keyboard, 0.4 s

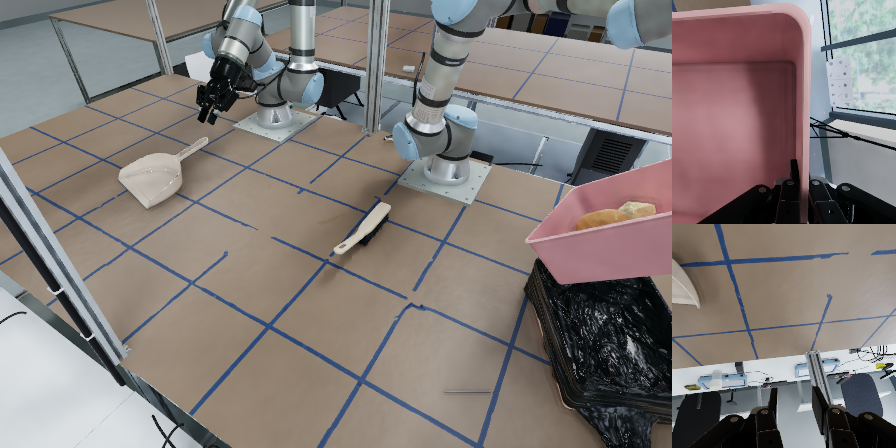R -343 477 979, -33 64 -70, 85 -12 -51, 34. L 606 292 432, 43 80 -42, 57 -60 -56, 5. Camera 763, 0 65 76, 100 0 0

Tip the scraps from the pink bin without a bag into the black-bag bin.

L> f1 w1 k11 l11 x5
